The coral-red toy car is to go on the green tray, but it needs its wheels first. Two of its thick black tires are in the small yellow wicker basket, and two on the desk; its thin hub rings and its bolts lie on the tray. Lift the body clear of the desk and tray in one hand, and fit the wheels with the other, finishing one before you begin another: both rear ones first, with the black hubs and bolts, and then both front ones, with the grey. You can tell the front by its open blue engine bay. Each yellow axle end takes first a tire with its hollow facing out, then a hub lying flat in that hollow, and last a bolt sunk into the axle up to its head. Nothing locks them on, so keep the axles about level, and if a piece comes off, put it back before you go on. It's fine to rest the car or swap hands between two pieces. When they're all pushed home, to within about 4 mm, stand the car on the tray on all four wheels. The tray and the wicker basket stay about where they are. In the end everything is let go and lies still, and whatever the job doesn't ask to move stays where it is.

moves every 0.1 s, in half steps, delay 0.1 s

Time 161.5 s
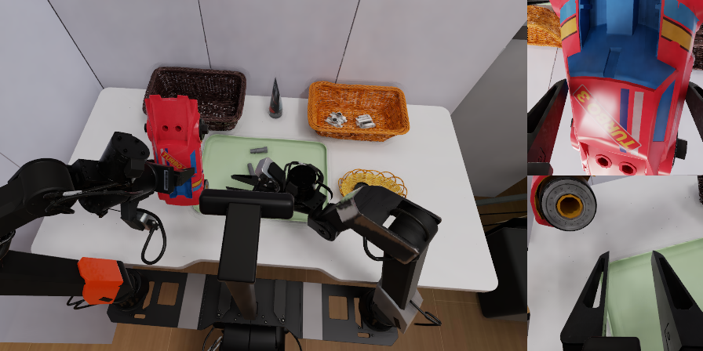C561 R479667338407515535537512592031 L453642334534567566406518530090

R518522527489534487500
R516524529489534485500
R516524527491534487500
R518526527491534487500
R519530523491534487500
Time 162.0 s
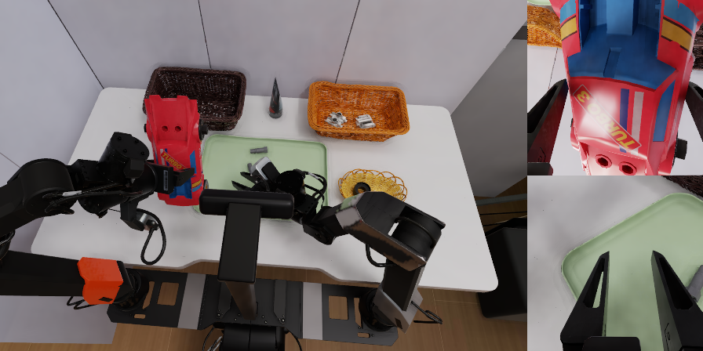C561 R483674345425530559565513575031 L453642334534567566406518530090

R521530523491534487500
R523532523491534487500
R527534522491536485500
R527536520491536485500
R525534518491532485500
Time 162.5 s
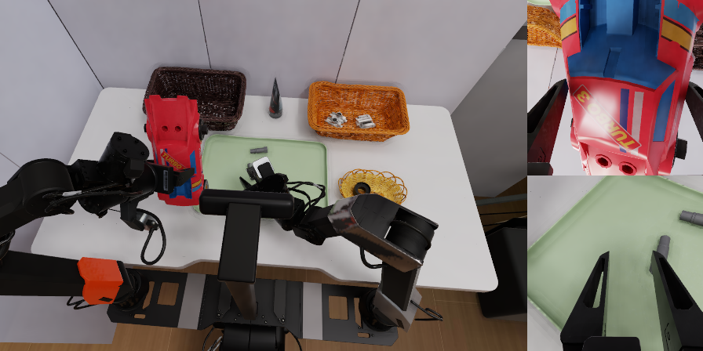C561 R489681351454543578588508547031 L453642334534567566406518530090

R517524513495520490500
R513522513498516492500
R515524513496518492500
R515524513496518492500
R513520511498514492500
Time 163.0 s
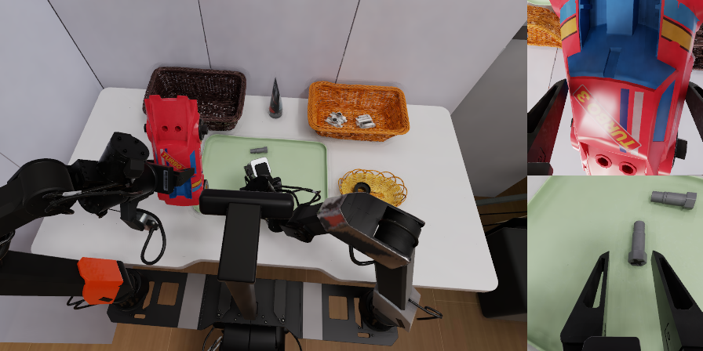C561 R493686353471548583595503531031 L453642334534567566406518530090

R510514507498508496500
R508516505498506496500
R508516507498508496500
R509520509498508496500
R509520509498508496500
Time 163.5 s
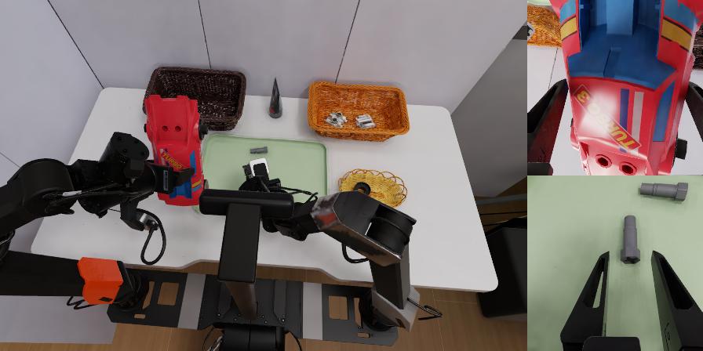C561 R493688354476550584596501526031 L453642334534567566406518530090

R508514507498506498500
R506508506
R508504505
R508502503
R508504503
R508502505
R506502504
R504502502
R504502500
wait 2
R500508506
R503518512502498500500
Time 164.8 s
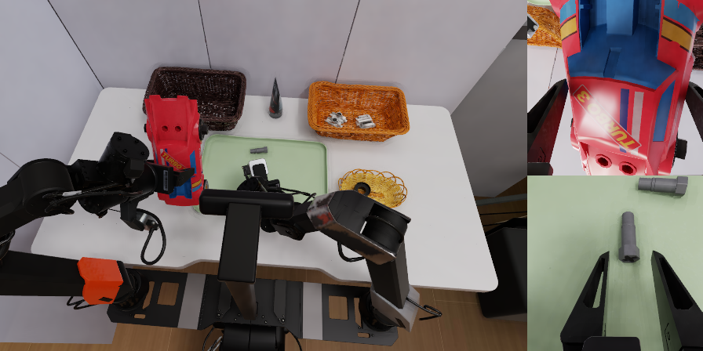C561 R493690355478550584597501525031 L453642334534567566406518530090

R503530516
R503540514
R501538512
R501534510
R500526508
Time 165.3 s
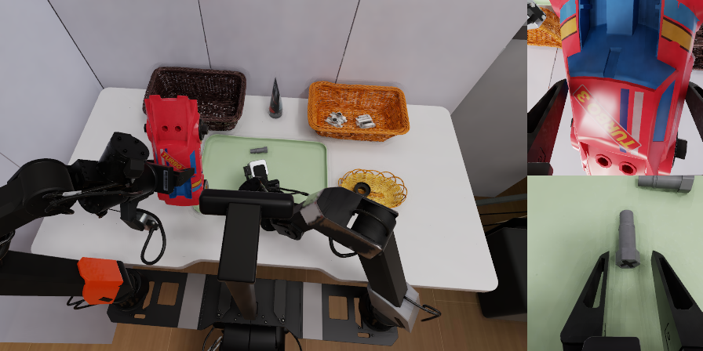C561 R493696358478549584597501525031 L453642334534567566406518530090

R500520504
R500512502498498498477
R500506502498498498477
R502504502500498498488
R502504502500498498489
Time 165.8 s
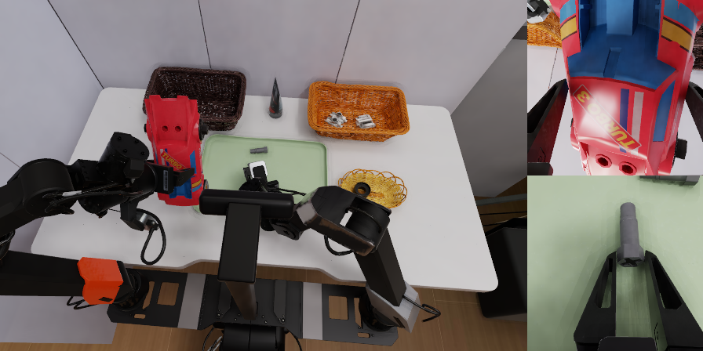C561 R493698359478549584597501525020 L453642334534567566406518530090

R502504502498500498488
R500494498
R500484496
R501472492
R501464490
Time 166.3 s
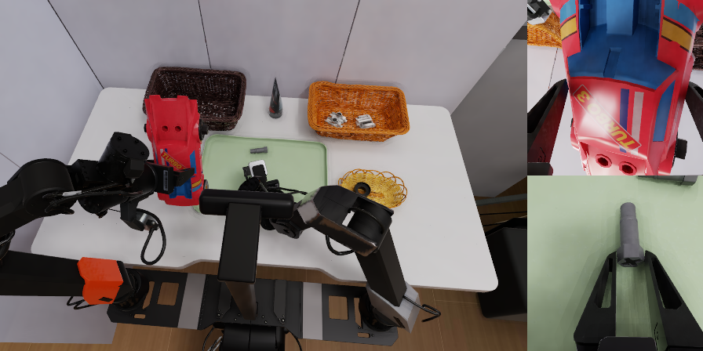C561 R494698358479552583597499525020 L453642334534567566406518530090

R503462488
R501458490504500506490
R498470492504498504490
R496484494
R496492496
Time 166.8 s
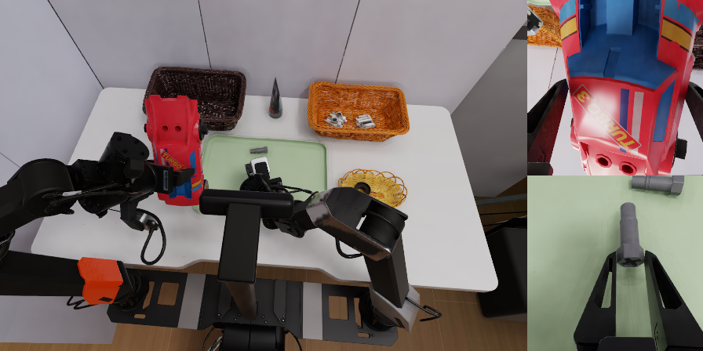C561 R495692357479551583597500525020 L453642334534567566406518530090

R496494496
R496494496
R496494496
R498494498
R500496500
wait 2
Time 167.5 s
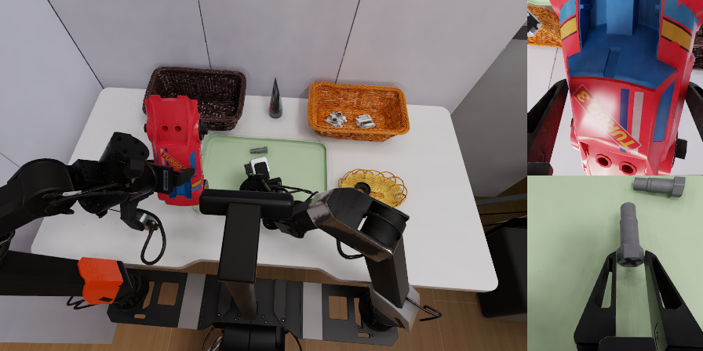C561 R495691357478551583597500526020 L453642334534567566406518530090

hold
R498492496504494498490
R496484494510488493490
R491472491515480489490
R491466489519474487490
R491462489521472489490
R493462490521472489490
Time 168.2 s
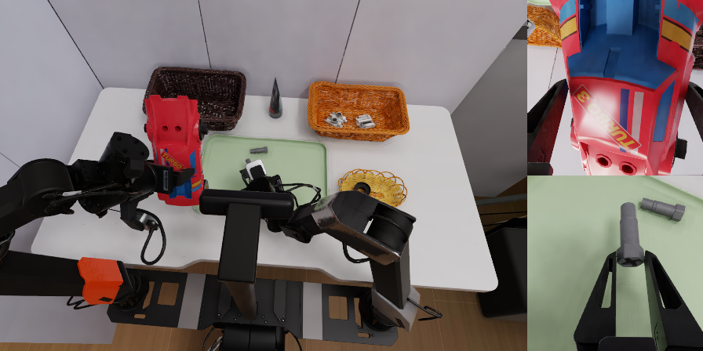C561 R493685355468541585589483542020 L453642334534567566406518530090

R493464488521472489490
R493464488521472489490
R493466486521474489490
R495466486521474489490
R497468488523474489490
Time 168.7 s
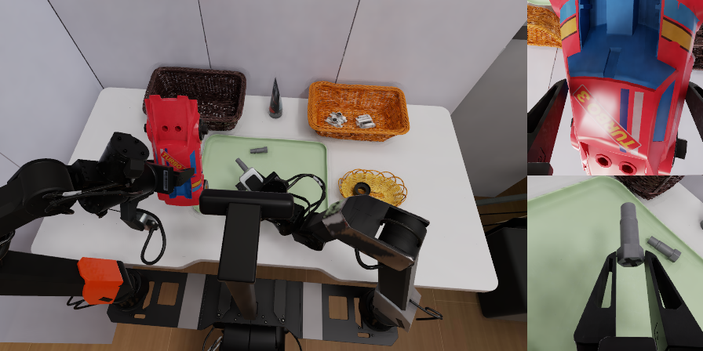C561 R489677350450530581572462559020 L453642334534567566406518530090

R499468488523476489490
R499472486523476489490
R499470486525476488490
R501472486525476488490
R501474484525476488490
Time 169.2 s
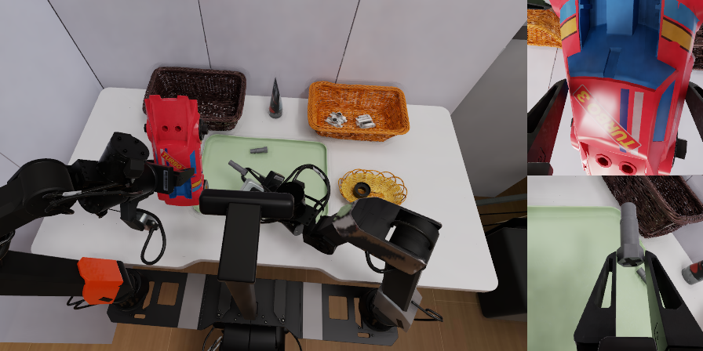C561 R488669346434520573551441562020 L453642334534567566406518530090

R503476484525476488490
R503476484525476488490
R503476484525476490490
R501476482525476490490
R501480482525478490490
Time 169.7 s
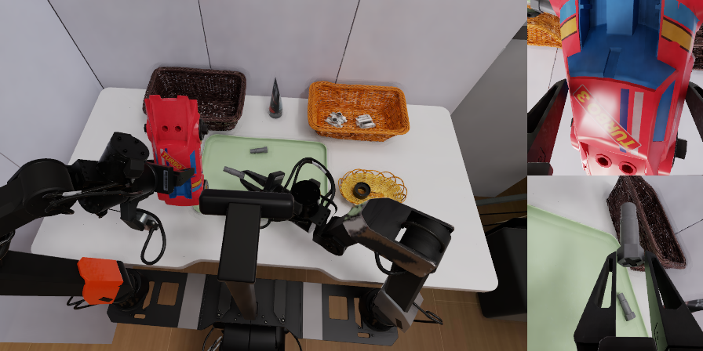C561 R487664341422513561531423556020 L453642334534567566406518530090

R501482480527478490490
R501484478528476492490
R499486478526476492490
R497488478527478490490
R497486478528478492490
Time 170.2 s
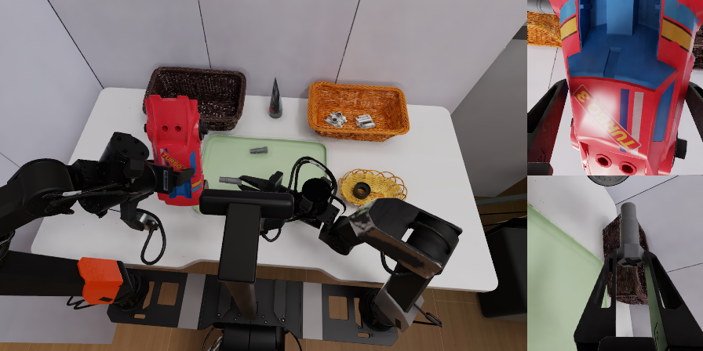C561 R485660334410507542510408537020 L453642334534567566406518530090

R499490488516486497490
R496496496510492497490
R490500493510492497490
R487502491508492498490
R488500493508492498490
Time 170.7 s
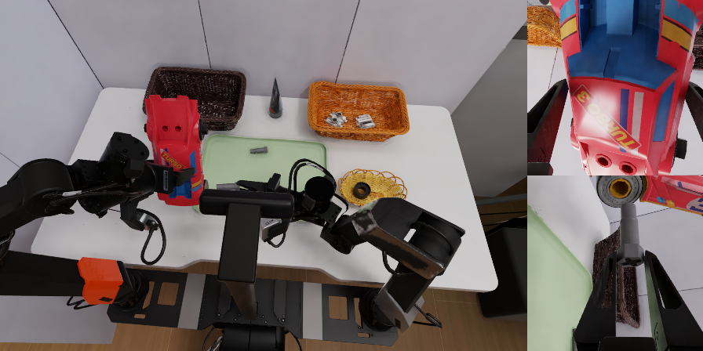C561 R484659331407506535505404528020 L453642334534567566406518530090

R488502499504494498490
R484504499
R482508499
R486508499502498500490
R492506502
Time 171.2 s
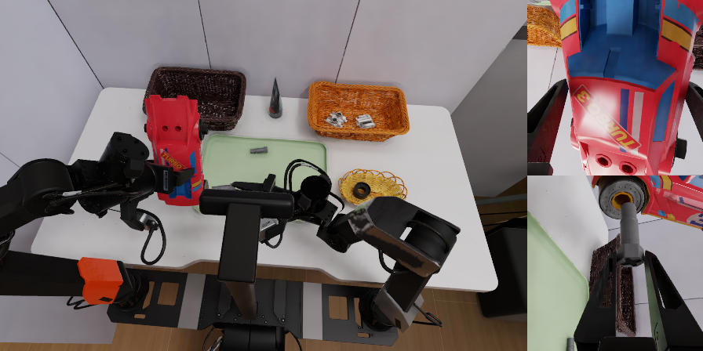C561 R482659330405505532503403525020 L453642334534567566406518530090

R496502502
hold
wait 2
R496500500500502498490
R496500496500506498490
R492500497
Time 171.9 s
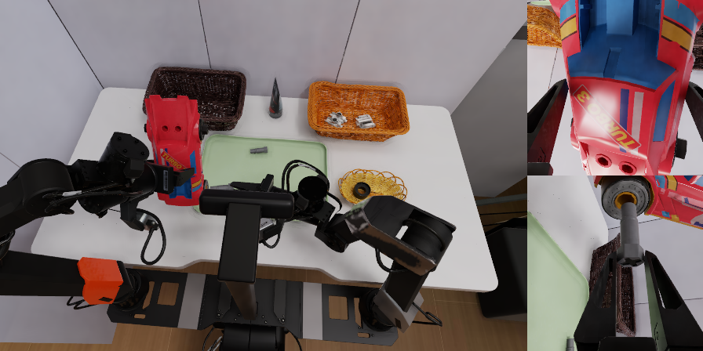C561 R481660330406506534503403524020 L453642334534567566406518530090

R488502497
R488504503
R490504503
R494506504
R496504506
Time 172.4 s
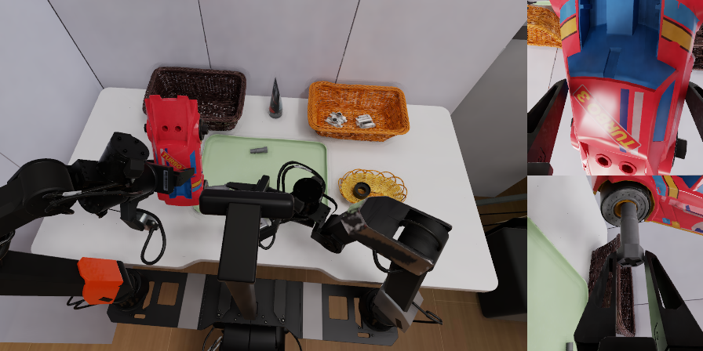C561 R478660330406505534503403524020 L453642334534567566406518530090

R496504506
R499504508
R494502504
R492502500
R494502498
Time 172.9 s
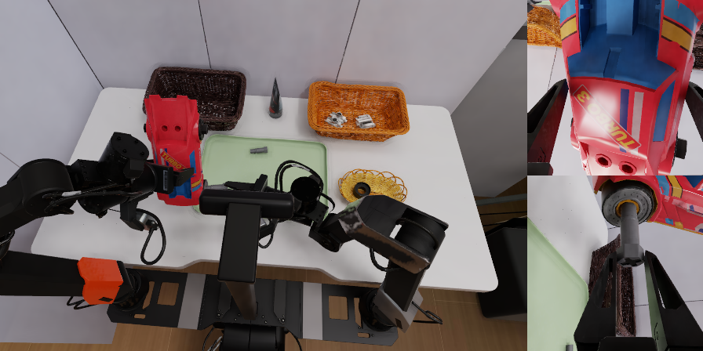C561 R477660331406506534503403524020 L453642334534567566406518530090

hold
hold
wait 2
R496498498500510496490
R492496493500520496490
R487496489500518496490
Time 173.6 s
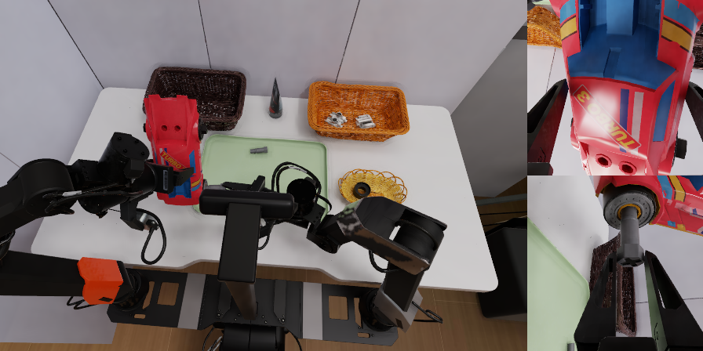C561 R476660330409508541503403524020 L453642335533567566406517529090

R483500489500512496490
R480500495500506498490
R478500497
R478500499
R480500499
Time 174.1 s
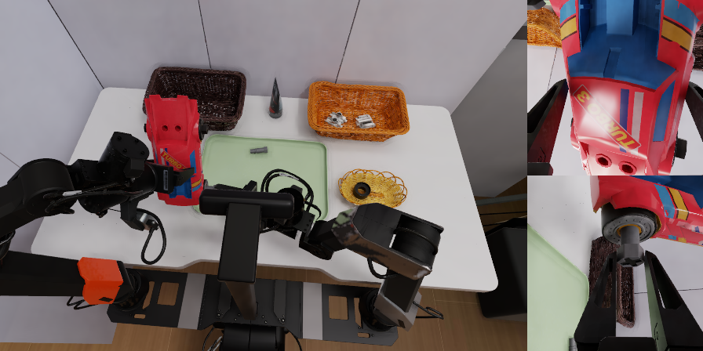C561 R471660329412508547503403524020 L453642334534567566406518530090

R488500499500500500514
R496500500500500500512
R498500500498500500508
hold
hold
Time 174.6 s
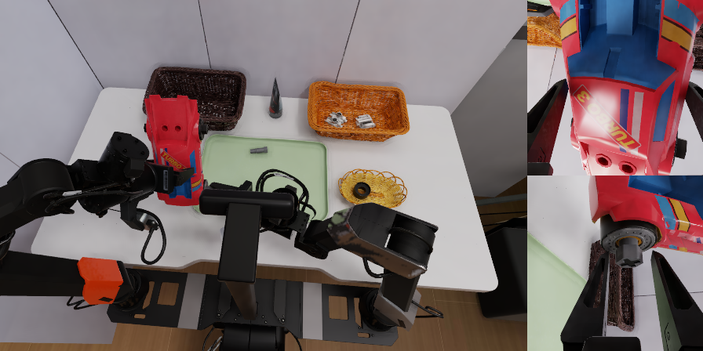C561 R470660329412508547503403523031 L453642334534567566406518530090

hold
R516500499
R530500500
R528500500
R522492503
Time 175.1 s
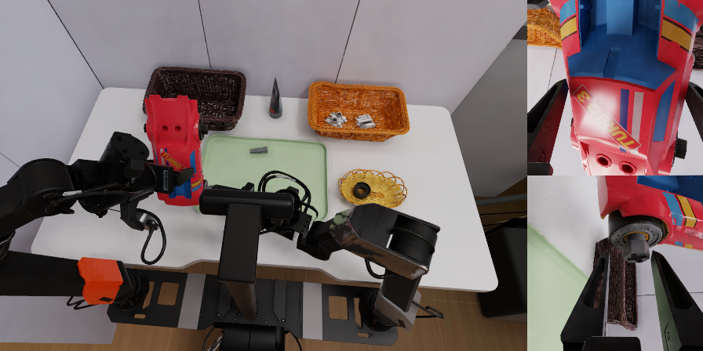C561 R471661329412510546502403524031 L453642334534567566406518530090

R518494501
R512496501502500502478
R508496501502500502478
R506498502500500500489
R504500502
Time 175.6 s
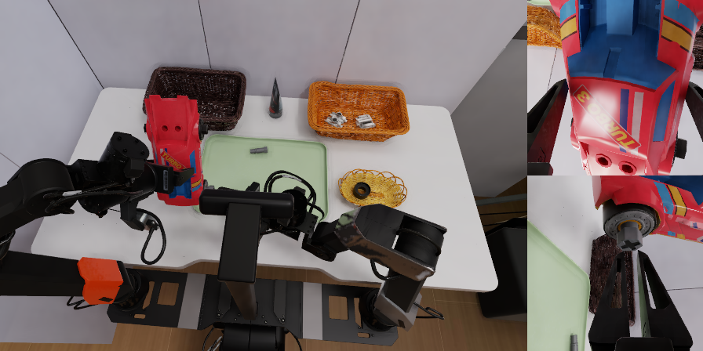C561 R474660328412509546503403524008 L453642334534567566406518530090

R504498502
R504498502
R504498502
R494502504
R486506507
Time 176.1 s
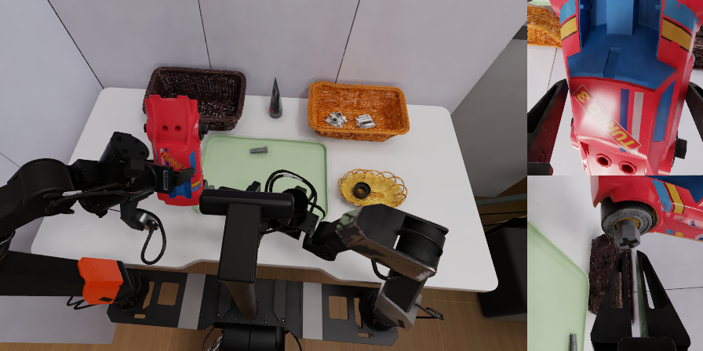C561 R474660329412508546503403524007 L453642334534567566406518530090

R484506507
R482506505
R482504501
R486504501
R488502501
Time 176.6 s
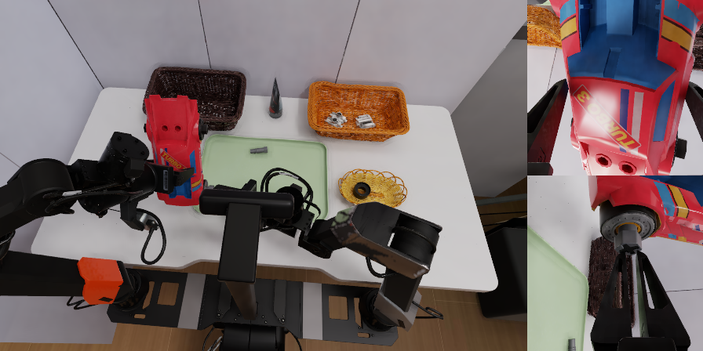C561 R472660330412508546503403524007 L453642334534567566406518530090

R484502499
R486502499
R492502499
R496502498
R496500498
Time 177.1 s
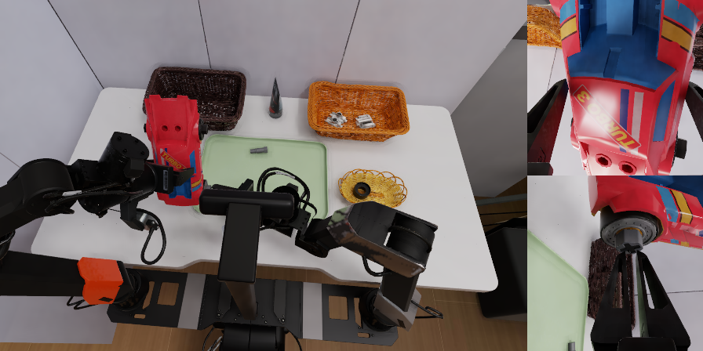C561 R470660330412508547503403524007 L453642334534567566406518530090

R496500498
R496500498
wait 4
R506498498
R514498499
R532500502498500496500
R546506505496502494500
R565504516489510487540
